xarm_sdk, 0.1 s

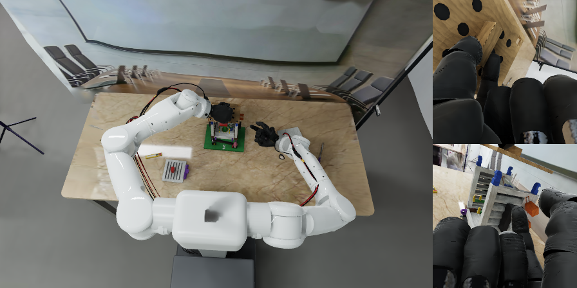R 518 -174 233, 75 53 39, -5 -54 84, 27, tips 7 -128 188, 10 -164 189, -3 -130 114, 11 -124 105, 25 -126 96. L 543 -30 277, 51 -5 -86, -7 -100 1, 11, tips -8 146 197, -10 154 183, -25 138 99, -4 131 97, 12 130 94. Camera -166 -34 1308, 47 3 -88, 5 -100 -1
right.set_servo_cartesian([517.7, -174.2, 232.9, 65.3, -22.1, 135.0])
right.set_gripper_position(233)
right.move_thumb(7.3, -128.1, 187.7)
right.move_index(9.9, -164.2, 188.7)
right.move_middle(-3.4, -130.3, 114.1)
right.move_ring(11.1, -123.9, 105.2)
right.move_little(25.0, -126.5, 96.5)
left.set_servo_cartesian([542.7, -30.2, 276.7, 179.3, -30.7, -3.8])
left.set_gripper_position(94)
left.move_thumb(-7.8, 145.6, 196.9)
left.move_index(-9.8, 154.5, 183.4)
left.move_middle(-24.7, 138.2, 98.8)
left.move_ring(-3.8, 130.5, 97.4)
left.move_little(11.7, 129.6, 93.7)

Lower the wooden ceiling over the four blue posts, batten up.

right.set_servo_cartesian([517.7, -174.1, 232.9, 65.4, -22.0, 135.0])
right.set_gripper_position(257)
right.move_thumb(7.6, -128.3, 187.5)
right.move_index(10.1, -163.9, 188.5)
right.move_little(24.9, -126.5, 96.4)
left.set_servo_cartesian([544.7, -36.2, 269.7, 179.3, -30.6, -4.2])
left.set_gripper_position(0)
left.move_thumb(-8.1, 145.7, 197.0)
left.move_index(-10.0, 154.8, 183.5)
